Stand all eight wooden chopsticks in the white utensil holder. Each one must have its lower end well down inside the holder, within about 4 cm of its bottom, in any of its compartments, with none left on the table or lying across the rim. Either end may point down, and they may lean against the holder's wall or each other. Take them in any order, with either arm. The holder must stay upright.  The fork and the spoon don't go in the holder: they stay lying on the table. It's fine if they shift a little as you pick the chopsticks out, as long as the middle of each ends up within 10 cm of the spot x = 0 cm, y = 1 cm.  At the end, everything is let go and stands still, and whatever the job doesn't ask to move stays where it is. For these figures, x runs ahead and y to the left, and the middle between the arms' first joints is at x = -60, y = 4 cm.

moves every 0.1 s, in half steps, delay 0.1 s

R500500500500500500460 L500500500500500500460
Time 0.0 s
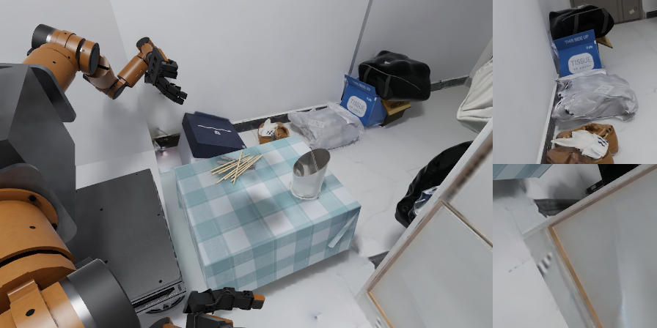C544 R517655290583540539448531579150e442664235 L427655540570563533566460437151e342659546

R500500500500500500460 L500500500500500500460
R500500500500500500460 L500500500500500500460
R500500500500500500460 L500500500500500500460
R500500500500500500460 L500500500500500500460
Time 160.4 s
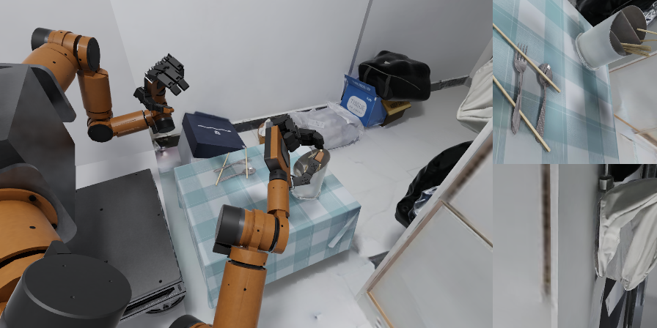C544 R557620392599486505513562422010e492657274 L443621451560550438565424501084e348672480

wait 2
R505520513496498500500e502498504
R512568540488498503500e504494521
R517616562477496506500e504492537
R515636568473494503500e505488545
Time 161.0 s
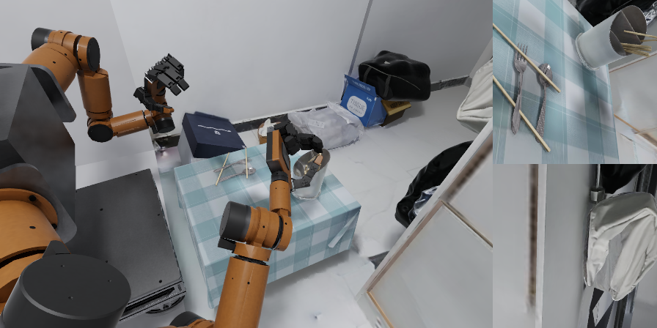C544 R560635400599487508513554417010e493656277 L443621451560550438565424501084e348672480

R512622556477494504500e506488541
R504580535485496504500e503492527
R500530514e501496512
R500504504
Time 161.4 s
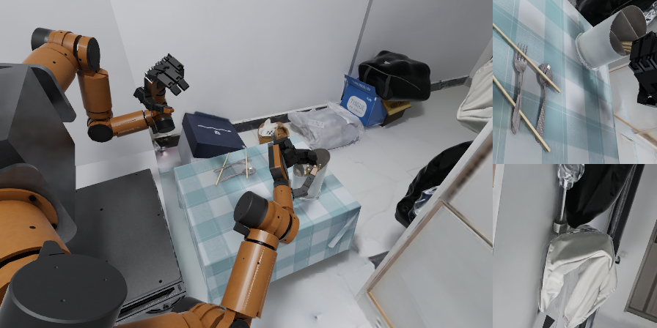C544 R561652408599491512515545412010e493654283 L443621451560550438565424501084e348672480

hold
hold
hold
R500500500500500500516
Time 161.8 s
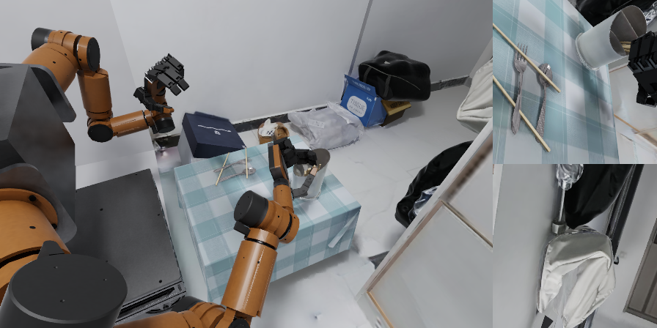C544 R561652408599491512515545412015e493654283 L443621451560550438565424501084e348672480

R500500500500500500516
hold
hold
hold
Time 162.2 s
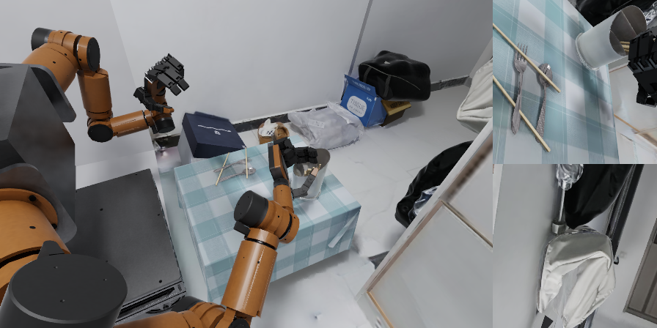C544 R561652408599491512515545412026e494654283 L443621451560550438565424501084e348672480

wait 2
R501490494
R499480488
R500476484
R502480486
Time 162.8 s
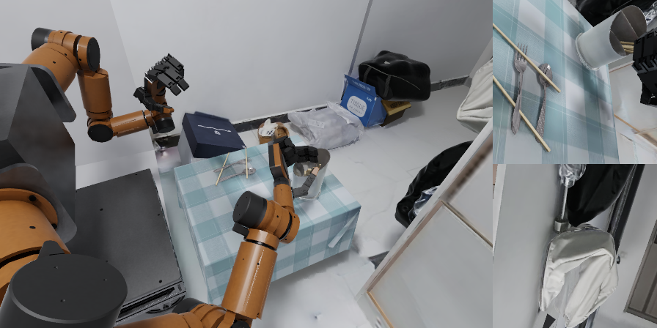C544 R561648405599491512515545412026e494654282 L443621451560550438565424501084e348672480

R501480488
R501476488
R502476486
R499480488
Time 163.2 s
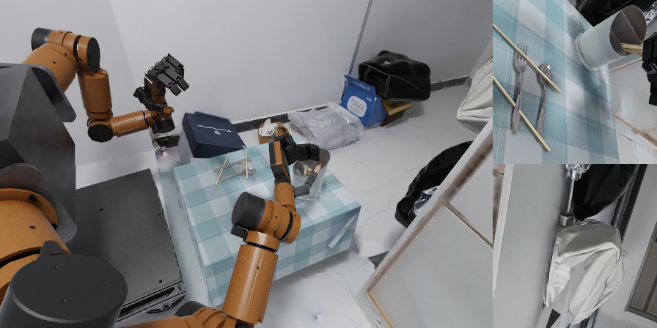C544 R561644403599491512515545412026e495653280 L443621451560550438565424501084e348672480

R501490494
hold
hold
hold
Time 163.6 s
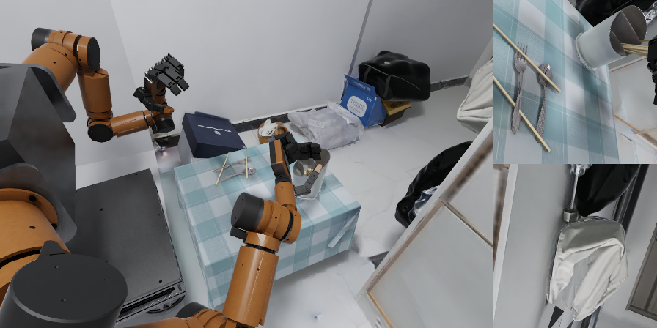C544 R561642402599491512515545412026e496653279 L443621451560550438565424501084e348672480

R496498504502500500500e500500500
R486496515506498505500e500500504
R473492529511496511500e501498510
R461488542516494518500e500496514
R452486551520494522500e500494520
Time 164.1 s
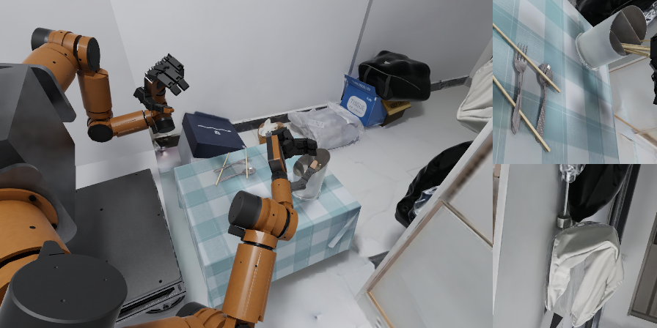C544 R556641408599498514513553416026e496652281 L443621451560550438565424501084e348672480

R441484558523494527500e499494524
R435486561525492533500e499492526
R433488563524494539500e499490530
R433492561523496543500e496490534
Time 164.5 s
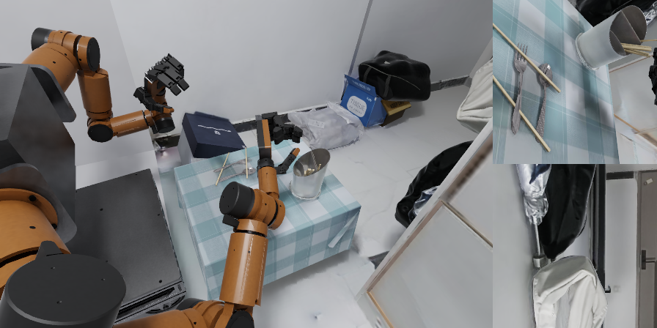C544 R543637421596520520500570428026e495651287 L443621451560550438565424501084e348672480

R431500561523496545500e496488536
R433510557521500551500e496486536
R438520549518502552500e496484536
R443532544514506554500e488488537
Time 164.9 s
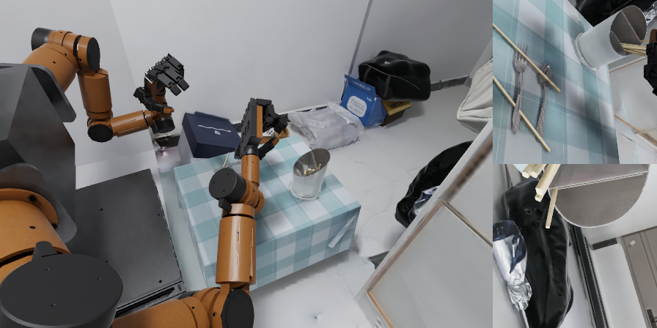C544 R529640433581553526470575441026e495648295 L443621451560550438565424501084e348672480

R445540538511510549500e488488539
R451556529508510553500e490484537
R458564519505514549500e490484535
R460572512499518546500e488484537
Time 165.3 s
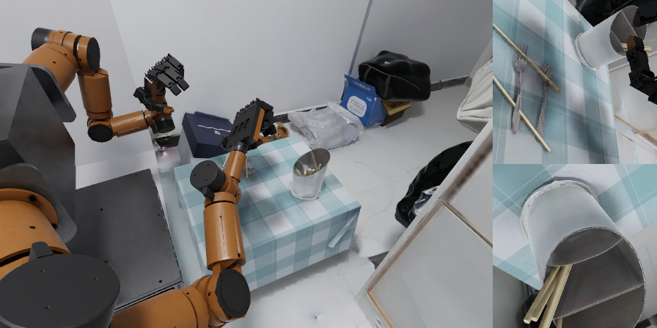C544 R519651439557578523438560450026e492645302 L443621451560550438565424501084e348672480

R464576502497520544500e488484535
R469580491496520540500e489484531
R476578481492522533500e489486529
R479574475491524529500e487486529
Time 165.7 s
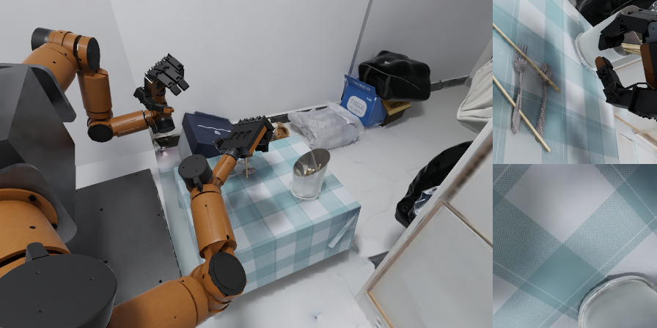C544 R512669437534593512415536461026e490641309 L443621451560550438565424501084e348672480

R479568474491522525500e489486525
R485558470492520521500e492488521
R489548471492518515500e492490515
R491538475495514511500e492492513
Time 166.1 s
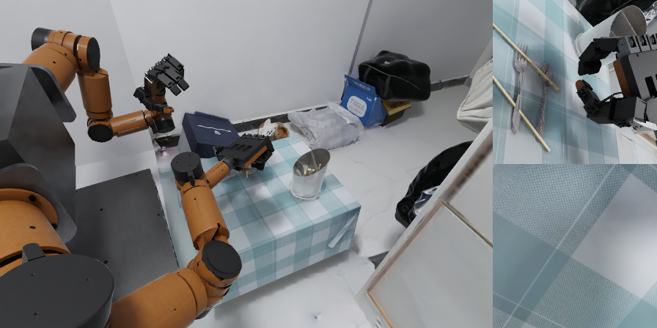C544 R509682430519598502405518474026e488639314 L443621451560550438565424501084e348672480

R494528481495510508500e495496508
R497516488498506504500e497498506
R498504496e500498502
hold
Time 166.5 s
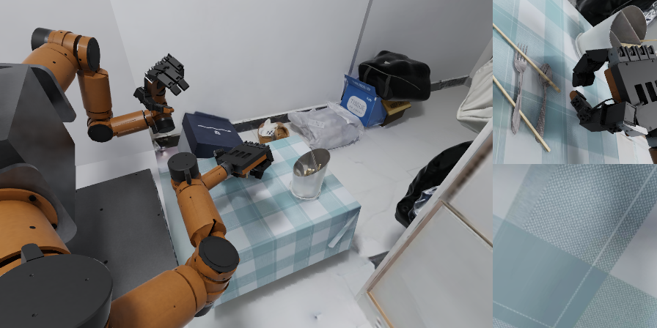C544 R508686428515599500404514478026e487638315 L443621451560550438565424501084e348672480

hold
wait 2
R499510506
R501522512
R498524514
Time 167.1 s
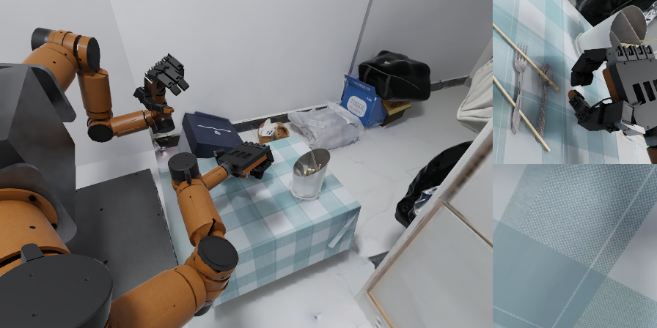C544 R508688429515599500404514478026e485639316 L443621451560550438565424501084e348672480

R498524514e469520505
R500524514e467522504
R499528512
R499518510
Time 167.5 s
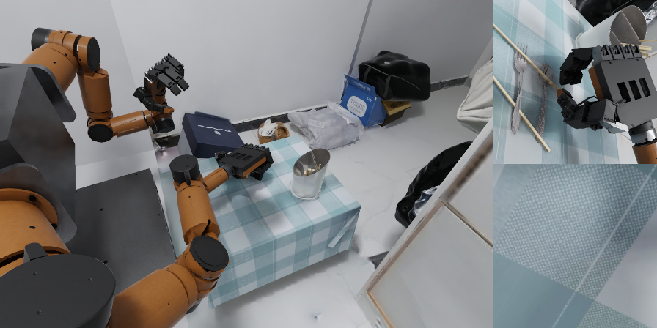C544 R509693432515599500404514478026e480641318 L443621451560550438565424501084e348672480

R499514508
R499514506
R499508510
R498504516
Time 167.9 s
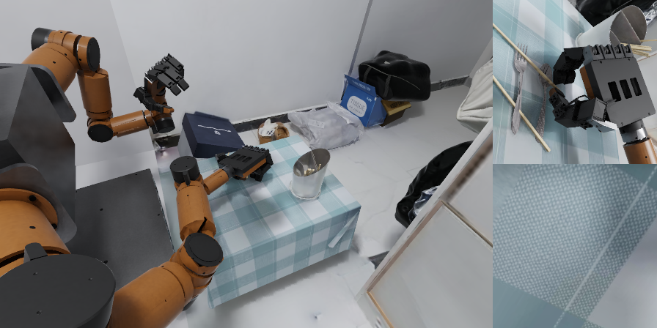C544 R508696434515599500404514478025e477641320 L443621451560550438565424501084e348672480

R499500512500500500492
R498500504500500500493
hold
hold
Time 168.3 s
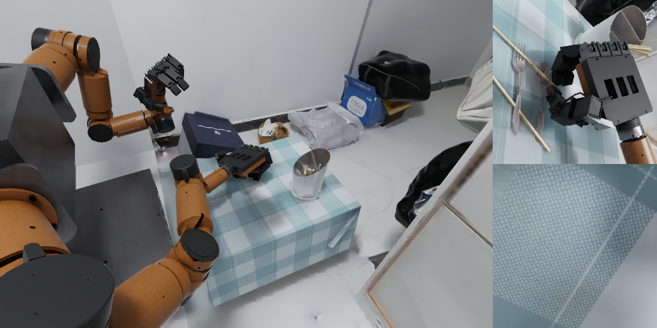C544 R508696435515599500404514478019e475640322 L443621451560550438565424501084e348672480

R500500500500500500492
R500500500500500500492
hold
hold
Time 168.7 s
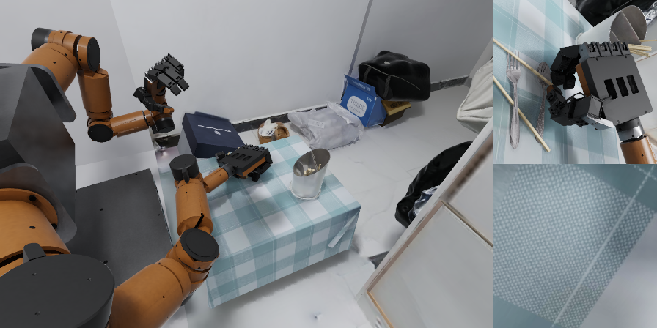C544 R508696435515599500404514478010e475640322 L443621451560550438565424501084e348672480

R502496496494502499500
R505490492490504499500
R515488494494506499500
R523494494496506500500
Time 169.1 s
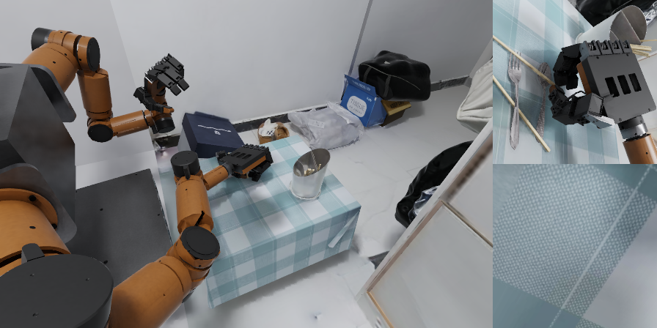C544 R510694434515599494403514480010e476639323 L443621451560550438565424501084e348672480

R523496492498506500500
R515498496500506500500
R514500498
R516498498498502500500
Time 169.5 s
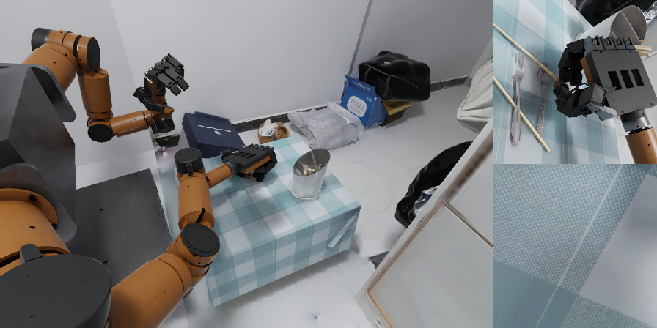C544 R514694433515599492402514484010e476638323 L443621451560550438565424501084e348672480

R521498496
R516498498e496506498
R514500498500504500500e494508499
R512502497
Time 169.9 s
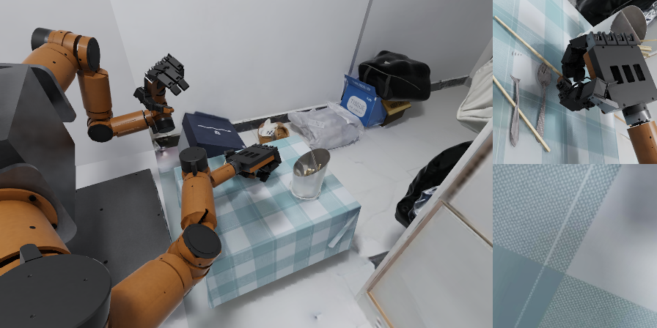C544 R518694432515598492402514485010e476638323 L443621451560550438565424501084e348672480

R510498499
R510500499
R508500499
R506488497498502500500
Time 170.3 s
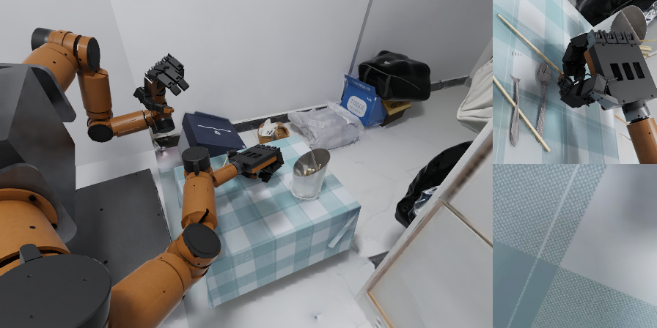C544 R519694432515598492402514486010e477638323 L443621451560550438565424501084e348672480

R504476496
R502472498498500500500
R502484498
R502494500
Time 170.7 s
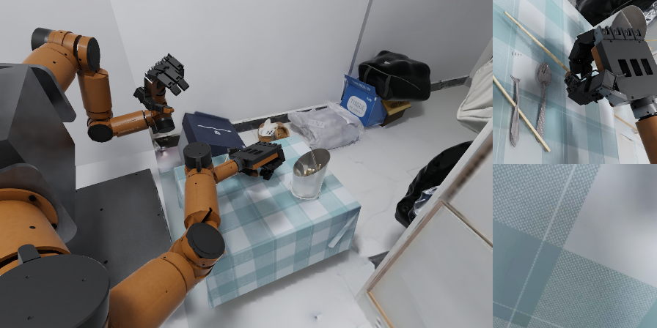C544 R520689432516598490402514486010e479637323 L443621451560550438565424501084e348672480

Re496508496
Re496508498
hold
hold
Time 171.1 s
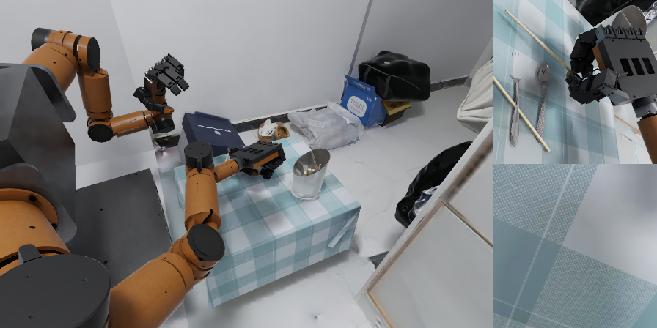C544 R520689432516598490402514486010e478637323 L443621451560550438565424501084e348672480

hold
hold
hold
hold
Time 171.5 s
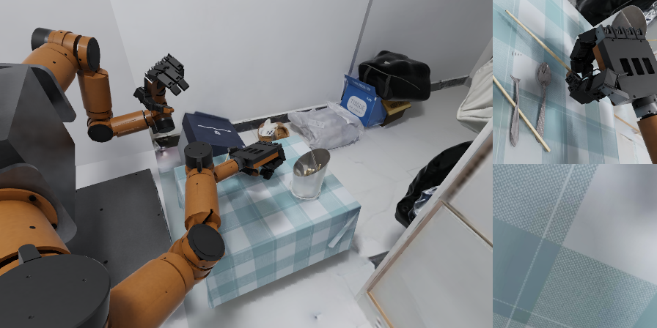C544 R520689432516598490402514486010e479637322 L443621451560550438565424501084e348672480

R504496502500498498500e502500498
R515482508501492494500e513502491
R533462514504486486500e524502483
R546444517506482479500e535502474
